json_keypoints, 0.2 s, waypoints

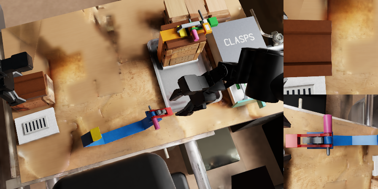R 311 -210 114, -4 61 -79, 100 7 0, 43. L 508 261 90, -1 -20 -98, -100 2 1, 84. Camera 118 -40 932, 30 -8 -95, -27 -96 0
{"right": {"points": [315.6, -283.4, 208.2, 279.4, -211.9, 113.6, 341.8, -207.7, 113.6]}, "left": {"points": [509.5, 285.1, 207.1, 456.0, 262.3, 89.9, 560.0, 259.9, 89.1]}}

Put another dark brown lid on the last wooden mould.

{"right": {"points": [315.6, -283.4, 208.1, 279.5, -211.9, 113.5, 341.6, -207.7, 113.4]}, "left": {"points": [509.1, 284.7, 200.1, 476.2, 261.2, 82.9, 538.7, 260.0, 82.2]}}
